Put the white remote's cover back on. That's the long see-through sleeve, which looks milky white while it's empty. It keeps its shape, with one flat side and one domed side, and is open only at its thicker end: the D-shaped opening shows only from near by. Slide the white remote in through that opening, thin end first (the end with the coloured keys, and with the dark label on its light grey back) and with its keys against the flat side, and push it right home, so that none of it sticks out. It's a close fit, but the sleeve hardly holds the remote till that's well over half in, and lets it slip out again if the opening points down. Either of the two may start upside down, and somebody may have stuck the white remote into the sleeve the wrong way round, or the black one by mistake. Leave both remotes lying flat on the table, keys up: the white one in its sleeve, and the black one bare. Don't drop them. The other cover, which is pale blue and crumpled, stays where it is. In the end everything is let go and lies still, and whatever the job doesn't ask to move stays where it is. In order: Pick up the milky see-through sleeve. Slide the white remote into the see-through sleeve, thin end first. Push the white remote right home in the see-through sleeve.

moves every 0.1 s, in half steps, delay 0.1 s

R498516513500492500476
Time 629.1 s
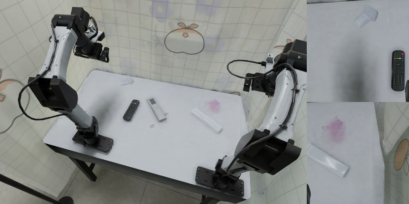C550 R600629368516586548595500468098 L427629420513590542596500471098

R498534525498482500476
R493554538498472502488
R488566545499462504500
R485554537499466504500
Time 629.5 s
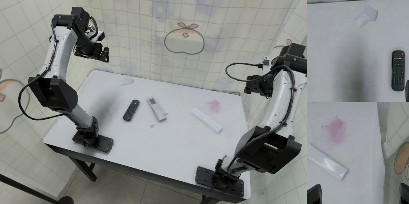C550 R601635372513586548597499474075 L427629420513590542596500471098

R480556534501462504500
R476558537505460503500
R475556531503462504500
R471562530501460506500
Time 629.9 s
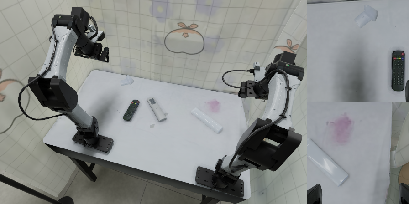C550 R600646377505587549599500490075 L427629420513590542596500471098

R467566532505456505500
R466560527505460505500
R461564521505458507500
R459564522509456506500
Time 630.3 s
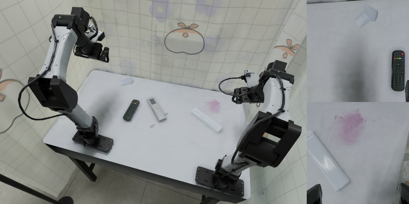C550 R598657380495587549600502507075 L427629420513590542596500471098

R462558517507460507500
R457562512507458507500
R454564513511456506500
R455558508509460506500
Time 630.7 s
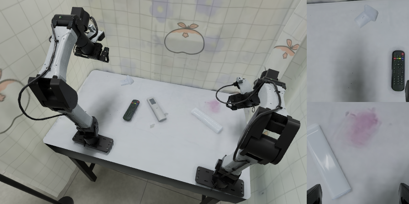C550 R594668382485585550597503524075 L427629420513590542596500471098

R451560501510460508500
R451560501514458508500
R453554499514462508500
R452548495512464508500
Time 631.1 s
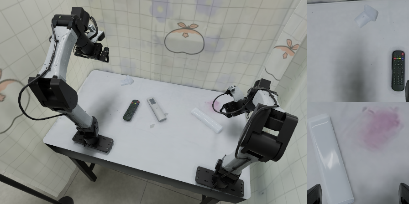C550 R589679382475583550592503540075 L427629420513590542596500471098

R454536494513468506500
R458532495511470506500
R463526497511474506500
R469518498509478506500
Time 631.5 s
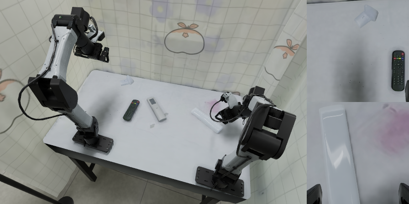C550 R585687380468581549585502552075 L427629420513590542596500471098

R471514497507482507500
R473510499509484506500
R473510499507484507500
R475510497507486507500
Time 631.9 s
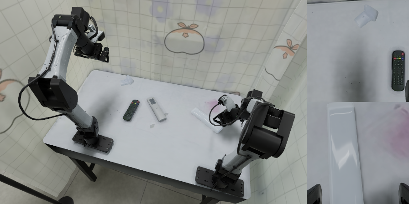C550 R582690379464579549582502558075 L427629420513590542596500471098

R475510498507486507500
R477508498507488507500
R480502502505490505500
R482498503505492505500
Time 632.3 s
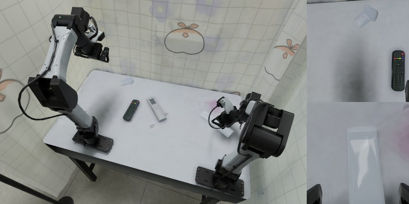C550 R581692378462578549580501560075 L427629420513590542596500471098

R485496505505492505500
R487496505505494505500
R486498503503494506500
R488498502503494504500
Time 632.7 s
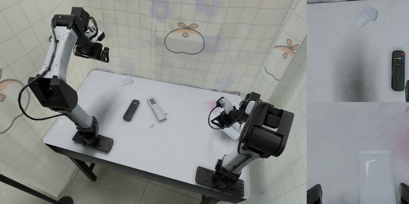C550 R580692378460578549579501562075 L427629420513590542596500471098

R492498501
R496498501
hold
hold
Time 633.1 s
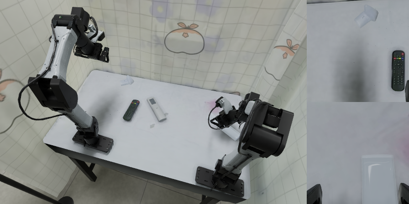C550 R579692379458576549577501563075 L427629420513590542596500471098

hold
R518500497493502493500
R537500493486502488500
R560500495480502477500
R582496505480502467500
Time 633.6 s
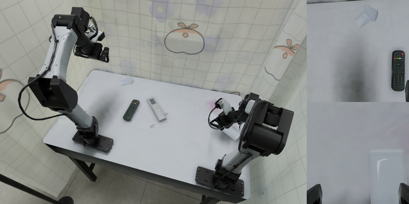C550 R578693376457579543576507564075 L427629420513590542596500471098

R577512512484502466500
R564532515486502470500
R545526510490502479500
R531522515497504484500
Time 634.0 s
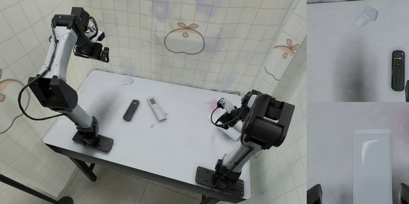C550 R586698375465588532576506564075 L427629420513590542596500471098

R522516522501504486500
R514520520500504490500
R506524511497504492500
R505522507497506494500
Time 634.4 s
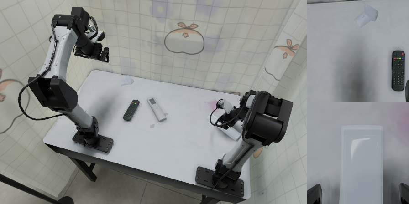C550 R588700379469588535576501565075 L427629420513590542596500471098

R506516499495506497500
R506516497493506497500
R506518499495506497500
R504522501495506497500
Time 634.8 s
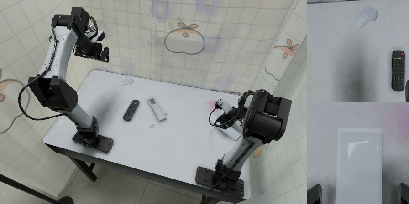C550 R587702380469588535576501565075 L427629420513590542596500471098

R502522500495506497500
R504518497495506497500
R505510495495506497500
R507508495495506497500
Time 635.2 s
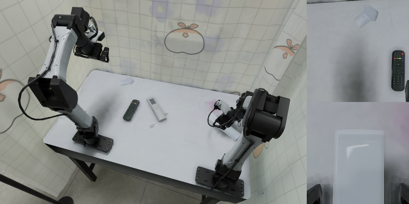C550 R587704381469588535576501565075 L427629420513590542596500471098

R508506497495506495500
R508506497495506495500
R509506496495506497500
R508506497495506497500
R506504497
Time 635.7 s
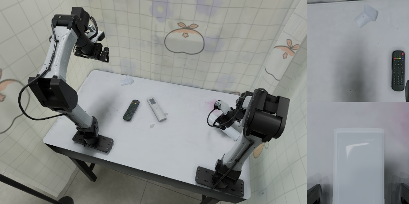C550 R587705380470589534577501564075 L427629420513590542596500471098

R506502497
hold
hold
hold
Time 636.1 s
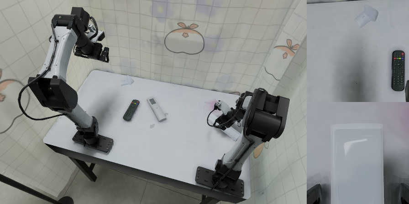C550 R587705380472590533578501563075 L427629420513590542596500471098

hold
R500500500502500500460 L500500500500500500480
R500500500502500500460 L500500500500500500480
R500498500500500500460 L500500500500500500490
R500496502502500500460
